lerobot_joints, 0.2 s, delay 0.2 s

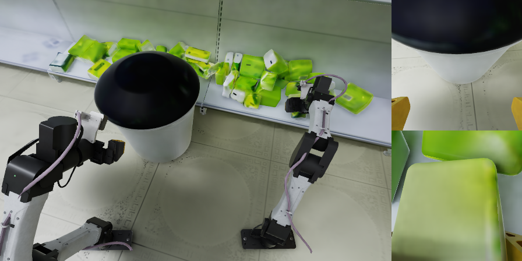R joints -24 125 117 -47 -11 -17, 526 -505 167, 59 -5 -80, -6 -100 1, 72. L joints -21 59 96 -76 0 0, 215 229 394, 74 -26 -62, -34 -94 -1, 88. Camera -160 -41 981, 57 0 -82, -1 -100 -1
{"right_j1.pos": -23.6, "right_j2.pos": 125.0, "right_j3.pos": 116.9, "right_j4.pos": -46.9, "right_j5.pos": -10.7, "right_j6.pos": -17.1, "right_grip.pos": 77, "left_j1.pos": -20.9, "left_j2.pos": 58.8, "left_j3.pos": 95.8, "left_j4.pos": -75.9, "left_j5.pos": -0.4, "left_j6.pos": -0.1, "left_grip.pos": 93}

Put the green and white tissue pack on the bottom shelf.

{"right_j1.pos": -24.1, "right_j2.pos": 126.5, "right_j3.pos": 114.7, "right_j4.pos": -46.5, "right_j5.pos": -11.2, "right_j6.pos": -17.3, "right_grip.pos": 71, "left_j1.pos": -20.9, "left_j2.pos": 58.8, "left_j3.pos": 95.8, "left_j4.pos": -75.9, "left_j5.pos": -0.4, "left_j6.pos": -0.1, "left_grip.pos": 93}
